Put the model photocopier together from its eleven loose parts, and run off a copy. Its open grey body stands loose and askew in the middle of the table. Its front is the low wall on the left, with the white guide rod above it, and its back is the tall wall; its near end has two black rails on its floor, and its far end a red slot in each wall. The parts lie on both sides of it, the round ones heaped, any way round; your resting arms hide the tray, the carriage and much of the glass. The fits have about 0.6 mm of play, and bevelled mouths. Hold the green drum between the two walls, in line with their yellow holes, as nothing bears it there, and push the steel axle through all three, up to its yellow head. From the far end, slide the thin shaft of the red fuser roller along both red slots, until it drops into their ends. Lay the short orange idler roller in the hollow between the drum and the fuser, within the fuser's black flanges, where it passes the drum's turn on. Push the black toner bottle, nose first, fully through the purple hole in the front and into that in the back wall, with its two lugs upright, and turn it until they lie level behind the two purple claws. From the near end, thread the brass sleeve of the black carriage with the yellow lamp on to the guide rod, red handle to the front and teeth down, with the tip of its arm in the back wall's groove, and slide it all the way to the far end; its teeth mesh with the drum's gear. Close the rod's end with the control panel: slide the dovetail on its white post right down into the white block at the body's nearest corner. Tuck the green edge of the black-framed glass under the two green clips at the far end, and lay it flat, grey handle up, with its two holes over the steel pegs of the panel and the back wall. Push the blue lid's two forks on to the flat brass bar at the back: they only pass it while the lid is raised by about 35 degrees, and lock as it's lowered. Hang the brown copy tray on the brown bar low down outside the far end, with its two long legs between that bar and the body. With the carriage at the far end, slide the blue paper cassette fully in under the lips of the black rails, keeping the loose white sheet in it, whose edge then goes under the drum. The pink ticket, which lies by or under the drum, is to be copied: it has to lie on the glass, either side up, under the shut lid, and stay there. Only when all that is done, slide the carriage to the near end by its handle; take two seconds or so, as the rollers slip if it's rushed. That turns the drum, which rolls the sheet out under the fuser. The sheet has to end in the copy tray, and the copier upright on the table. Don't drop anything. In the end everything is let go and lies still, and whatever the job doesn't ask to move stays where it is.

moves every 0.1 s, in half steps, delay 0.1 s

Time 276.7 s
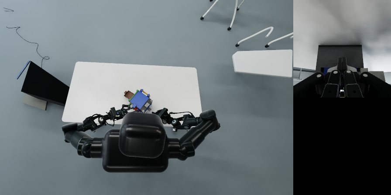C572 R516806319445570545437500422003e596715286 L482792323590525537538500408029e385737271

L485500513
L483500515
L481498518
L485500515
L489498515
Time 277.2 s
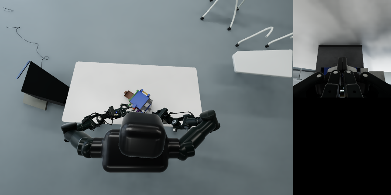C572 R516806319445570545437500422003e596715286 L479792325590525536537499407029e385736271

L489498513
L489498513
L489498513
L487498515
L489498513
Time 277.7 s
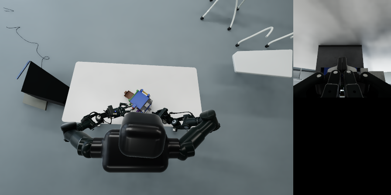C572 R516806319445570545437500422003e596715286 L477792326590525536537499407029e385735272

L493498511
L495498508
L497498506
L497498506
L497498506
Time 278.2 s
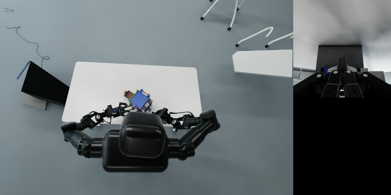C572 R516806319445570545437500422003e596715286 L476792327590525536537499407029e385735272

L497498506
L498498506
L498498504
hold
hold
